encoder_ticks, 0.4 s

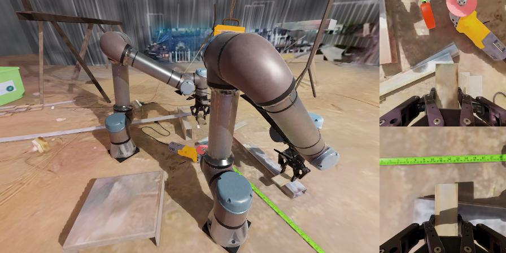R joints 53 -91 136 -135 -90 -12, 376 -479 59, 0 0 -100, 41 91 0, 51. L joints 45 -83 111 -119 -90 -96, 446 100 145, 0 0 -100, -79 62 0, 50. Camera -363 -475 670, 66 55 -51, 64 -77 0
2648,1018,3594,511,1023,1906,51,2556,1109,3314,699,1021,952,50

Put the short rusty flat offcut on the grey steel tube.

2644,1000,3586,541,1028,1902,71,2456,1295,3070,756,1019,853,10
